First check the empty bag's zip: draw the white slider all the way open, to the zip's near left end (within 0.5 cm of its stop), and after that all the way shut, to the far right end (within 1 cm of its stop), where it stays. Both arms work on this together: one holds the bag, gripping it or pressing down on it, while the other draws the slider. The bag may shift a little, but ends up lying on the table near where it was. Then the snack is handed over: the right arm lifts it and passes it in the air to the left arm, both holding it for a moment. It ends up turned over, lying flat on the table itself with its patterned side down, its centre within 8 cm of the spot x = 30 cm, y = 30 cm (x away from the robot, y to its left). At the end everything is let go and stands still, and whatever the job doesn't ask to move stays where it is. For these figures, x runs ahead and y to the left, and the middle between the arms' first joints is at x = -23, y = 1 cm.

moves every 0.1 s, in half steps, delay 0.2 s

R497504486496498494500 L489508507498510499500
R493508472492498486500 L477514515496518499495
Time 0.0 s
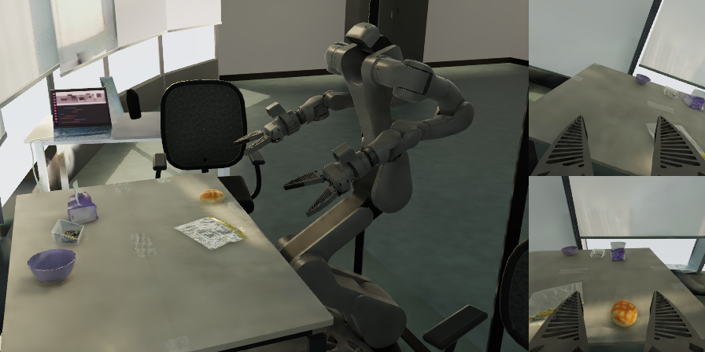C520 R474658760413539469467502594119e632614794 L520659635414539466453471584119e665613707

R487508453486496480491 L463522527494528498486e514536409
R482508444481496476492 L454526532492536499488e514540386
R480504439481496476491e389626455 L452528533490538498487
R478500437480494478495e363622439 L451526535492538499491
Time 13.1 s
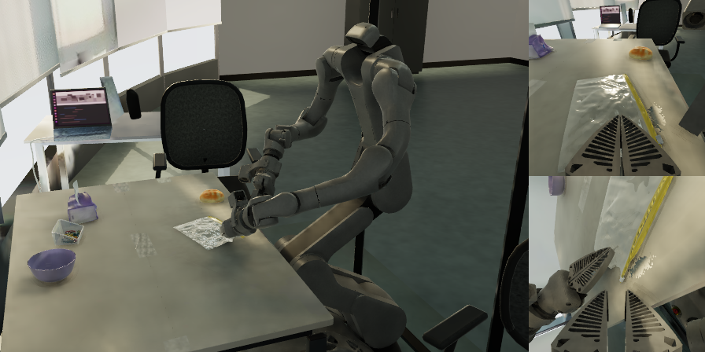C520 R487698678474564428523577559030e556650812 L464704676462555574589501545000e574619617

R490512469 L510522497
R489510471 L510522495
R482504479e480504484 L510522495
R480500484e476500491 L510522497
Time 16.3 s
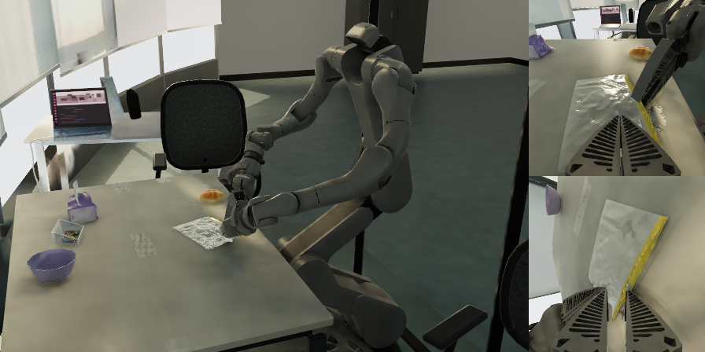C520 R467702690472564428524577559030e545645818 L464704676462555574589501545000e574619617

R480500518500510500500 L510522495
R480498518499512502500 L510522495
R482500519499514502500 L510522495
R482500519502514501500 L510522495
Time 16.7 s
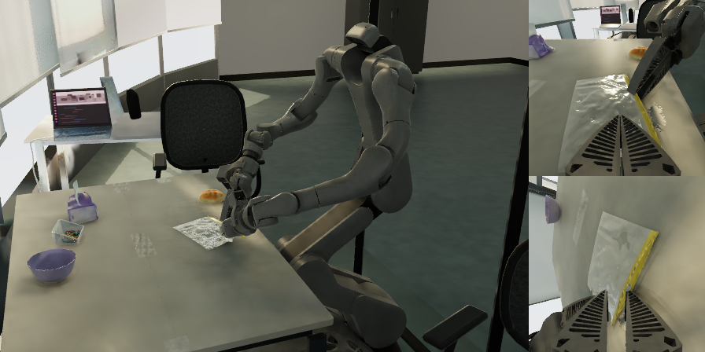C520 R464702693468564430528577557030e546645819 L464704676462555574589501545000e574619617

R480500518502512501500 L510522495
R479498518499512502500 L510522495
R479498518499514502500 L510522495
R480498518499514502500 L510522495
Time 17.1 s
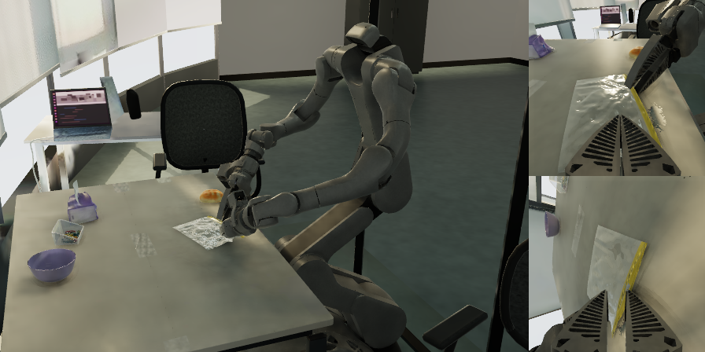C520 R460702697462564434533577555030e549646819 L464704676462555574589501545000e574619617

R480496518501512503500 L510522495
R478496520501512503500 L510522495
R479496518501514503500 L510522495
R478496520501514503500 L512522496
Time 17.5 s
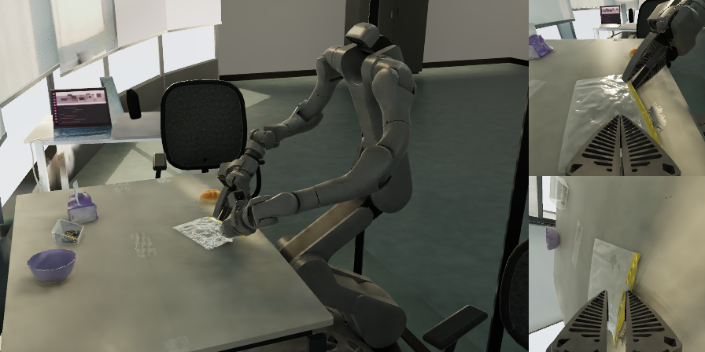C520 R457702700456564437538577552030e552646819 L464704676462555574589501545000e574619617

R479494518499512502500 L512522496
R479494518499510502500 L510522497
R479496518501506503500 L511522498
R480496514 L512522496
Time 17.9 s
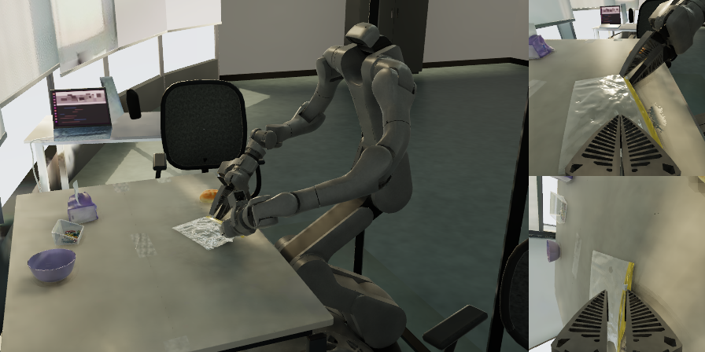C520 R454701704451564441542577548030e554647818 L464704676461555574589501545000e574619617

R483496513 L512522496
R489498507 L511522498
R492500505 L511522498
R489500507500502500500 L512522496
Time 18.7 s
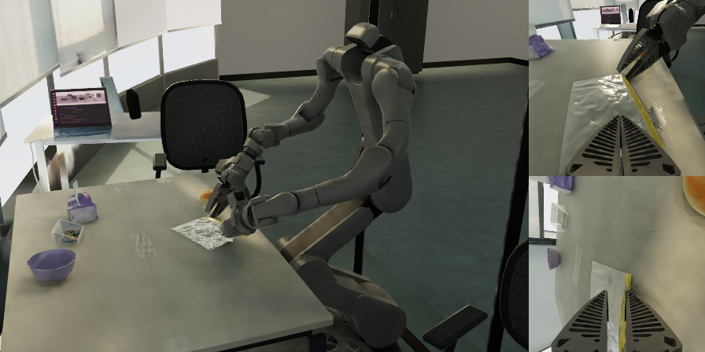C520 R450701708449564443543577548030e553647819 L464704676461555574589501545000e574619617

L512522496
L511522498
L511522498
L512522496
L512522496
L511522498
L511522498
R505496504 L512514496
R512496507 L512506496
R524484511501498503500 L510496495
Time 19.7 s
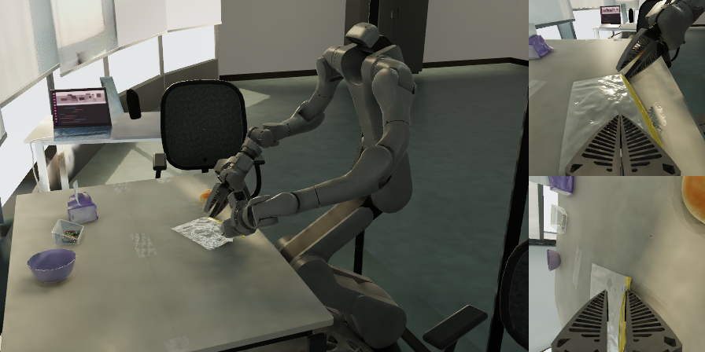C520 R449701709449564443543577548030e553646820 L464704677462555574589501545000e574619617

R530472517502496505500 L506484496
R533454521509488510500 L504472495503496499514
R532440522516482514500 L502462494504496499506
R522448527518476520507 L507460492510494502510
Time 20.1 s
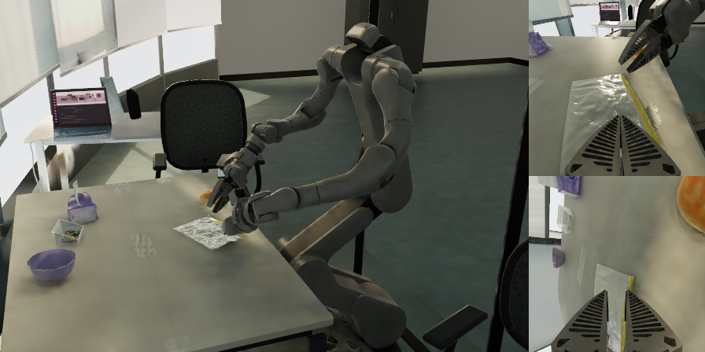C520 R453694711448563442538577551030e554642825 L466700676463556574589500545002e577618615

R515464535520474520507 L510452489516490502506
R512482543523472519512 L517460487518488502517
R511492545521472518509 L516466487520486503513
R511498546521474518512 L517470487520488503518
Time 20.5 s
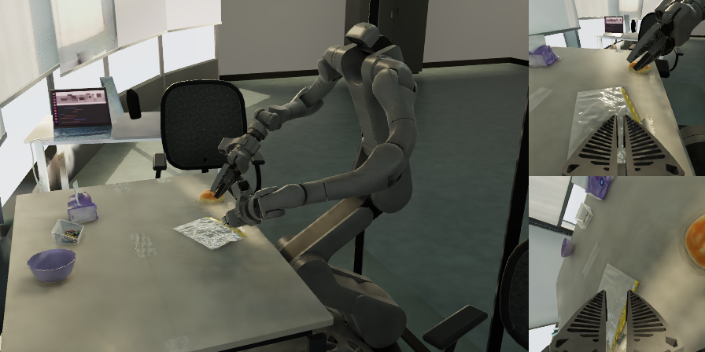C520 R454684719448563442517574566039e551632836 L467690675458548577587497550016e582616613

R512504549521474518509 L517468487520488503513e537494492
R511506551523474519513 L515466488520488503519e536494494
R512512554524474517509 L516468485520488503514
R515514552522474516513e525478518 L516466487520486503518
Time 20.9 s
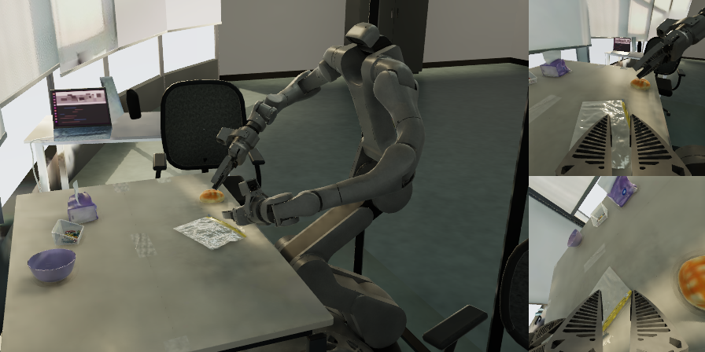C520 R453680728449563441493565576055e550621845 L470683673450535579583491556039e590616612

R516518555522474516510e534494510 L517468487520486503513
R518520556522474516514 L517468487520488503518
R518522556522476516510 L516468487520488503514
R519528558522476516514 L516466487520488503519
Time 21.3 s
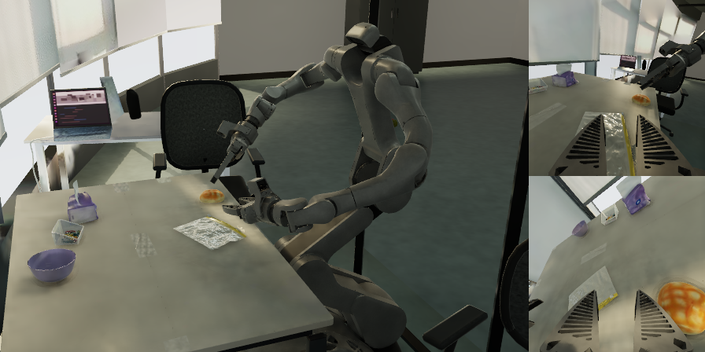C520 R453678738450563441469550580071e554615849 L473674671443521579578485560061e597616612

R519530558522476516510 L517468487520486503513
R520532561520476516515 L516468487520486503518
R520532561520476516511 L517468489520488503513
R520534563522476516516 L516468487520488503519
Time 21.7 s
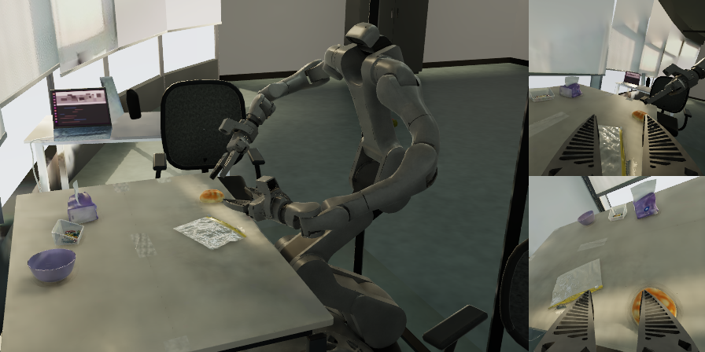C520 R454681748451564441448533579089e560612851 L476666668436508576574479564084e604616612

R519530558520478516511 L515470488520488503514
R516524538512488509506e529498502 L510484491513492500507
R512518532510490508511e525498501 L507486492511492500513
R508512531511488510510 L504480489510492502512
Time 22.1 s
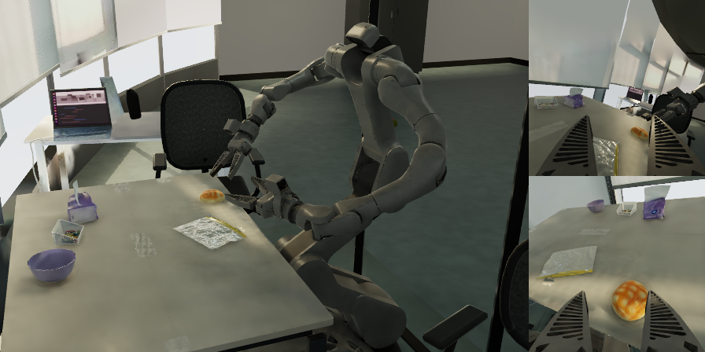C520 R457685759452566442434517573103e566609852 L479660667431497573570473566101e609617613

R508514531509488510506 L507486492510494502507
R507512526508490507500 L505488491508494501500
R504510518505494504500 L503490492506496500500
R503508514505496504506 L500492494506496500508
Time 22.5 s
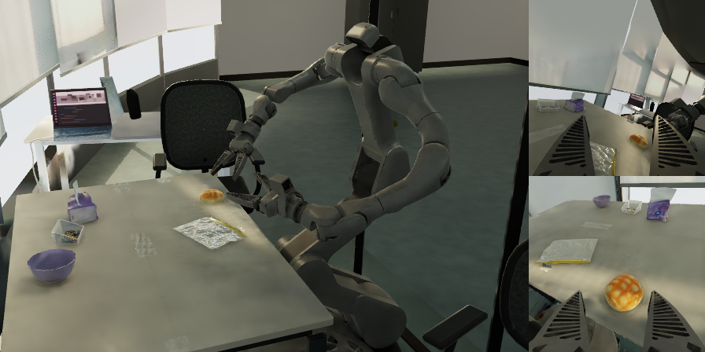C520 R458687764453567442427508568113e569608853 L480656666429492569568469566112e612617614

R503506514505496504506 L501492492506496500508e512508507
R504506512505494504500 L502492494506496500505
R504506512504494506500 L503496499504496499500
R503506514504496506500 L503494497504496499500
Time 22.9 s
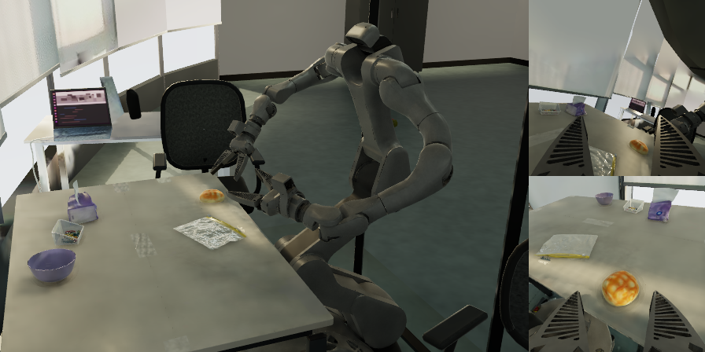C520 R458688766453567442425504566118e570607853 L480654665427489568567468567119e613617614

R503506514505496504500 L500492494506496500500
R503506510 L500498494
R501504504 L498500495
L498500495
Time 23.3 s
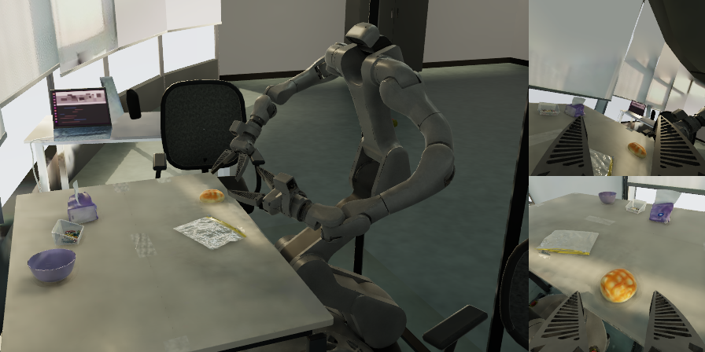C520 R459689768453567443423501564118e571607853 L481653665427487567566466567119e615618615

L498500495
L498500495
L499500496
hold
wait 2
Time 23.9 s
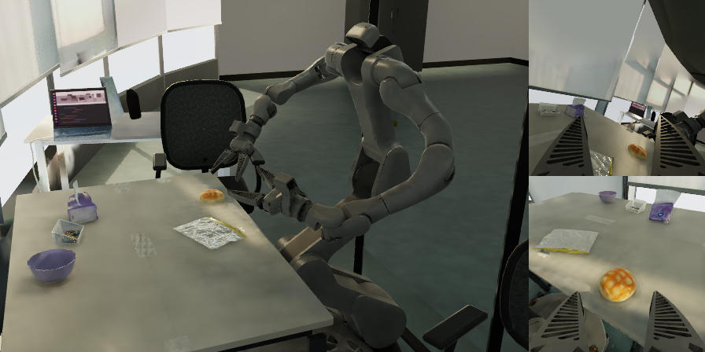C520 R459689768453567443423500564118e571607853 L481653665426487566566466567119e615618615

hold
R493512491
R483524483
R467528473
R461530467
R468512476
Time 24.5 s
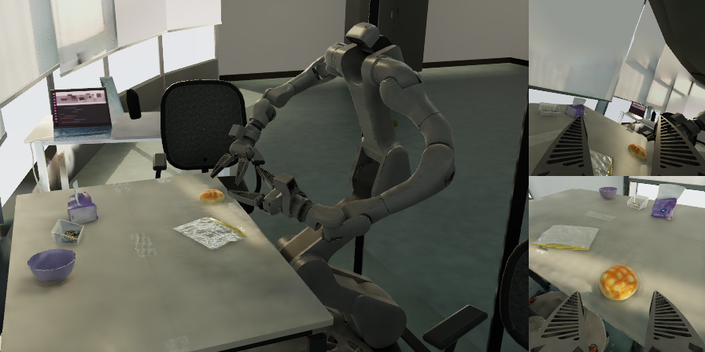C520 R457695766454568443423501564118e567608853 L481653665426487566566466567119e615618615

R470506478
R477516477e476522489
R476508483e485524488
R473502488
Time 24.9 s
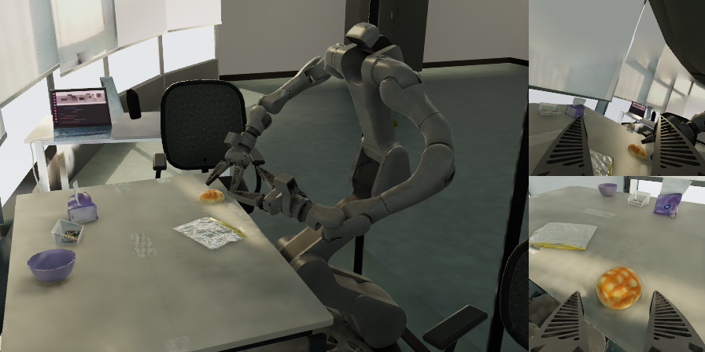C520 R454700761454568443423501563118e560610852 L481653665426487566566466567119e615618615

R479508488
R479504488
R483500489e495520490
R488500491e503522491
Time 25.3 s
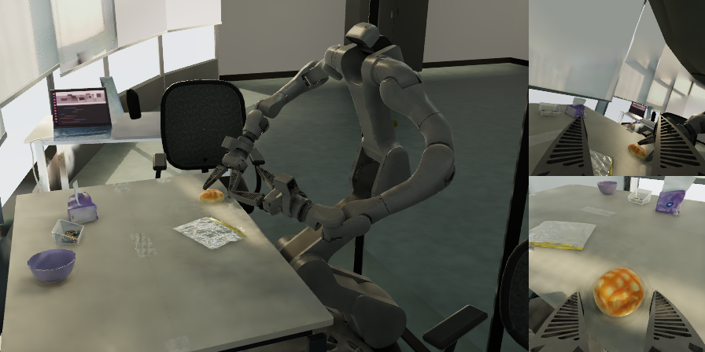C520 R451703758454568443423500563118e557613850 L481653665426487566566466567119e615618615

R489502494
R490504492
R489504494
R488502493
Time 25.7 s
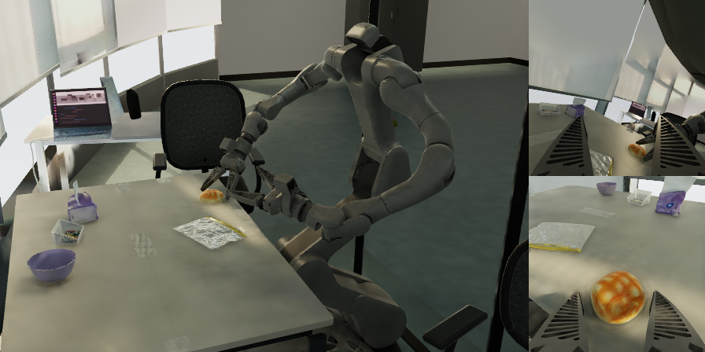C520 R449704757454568443423501564118e556616849 L481653665426487566566466567119e615618615

R489500496e503518491
R491498497499502502495e507516494
R497498497497502501495
R499496497497500501492
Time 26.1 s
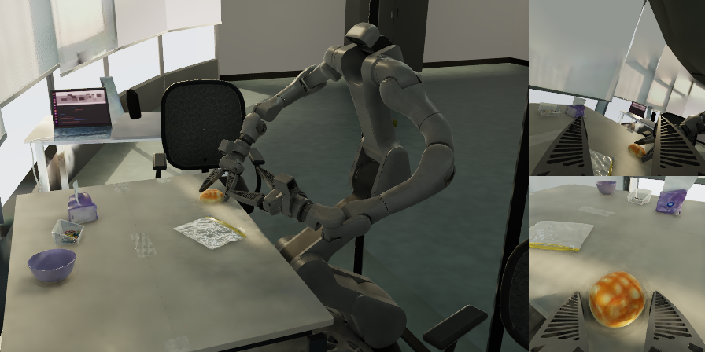C520 R448705756453568443423500564117e556617848 L481653665426487566566466567119e615618615

R499498497500500500492
R500500500500500500492
R498498499500500500492
R501498498500500500492
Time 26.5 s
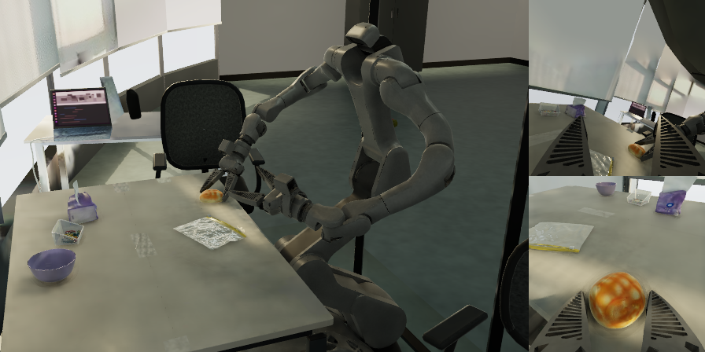C520 R448705756453567443423500564104e556618847 L481653665426487566566466567119e615618615

R501500498500500500492
R500500500500500500492
R500500500500500500492
R500500500500500500492
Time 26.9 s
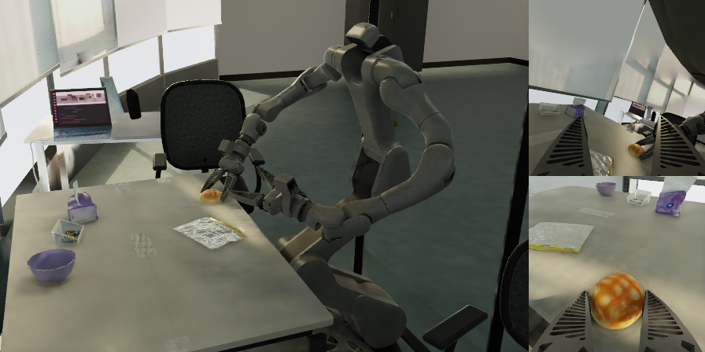C520 R448704756453567443423500564090e556618847 L481653665426487566566466567119e615618615

R500500500500500500492
R500500500500500500492
R500500500500500500492
R500500500500500500495
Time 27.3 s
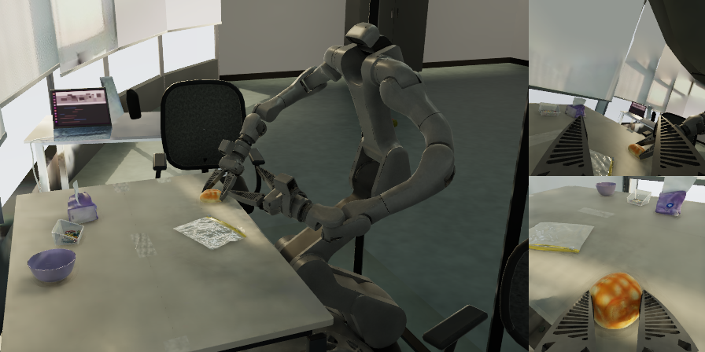C520 R448704756453567443423500564082e556618847 L481653665426487566566466567119e615618615

R500500500500500500495
R500500500500500500506
hold
hold
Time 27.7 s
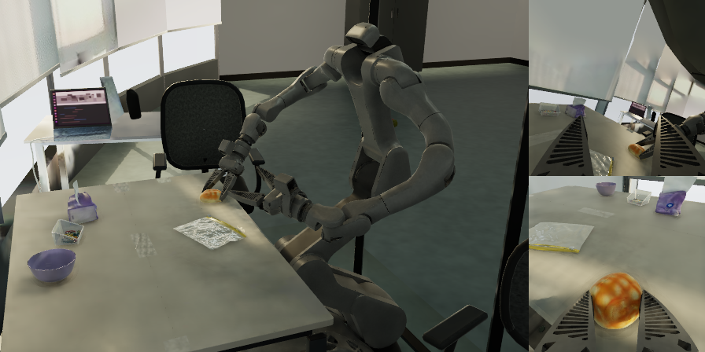C520 R448704756453567443423500564082e556618847 L481653665426487566566466567119e615618615

hold
R500480500
R500460500
R508442496499500497500
R513432494498500495500
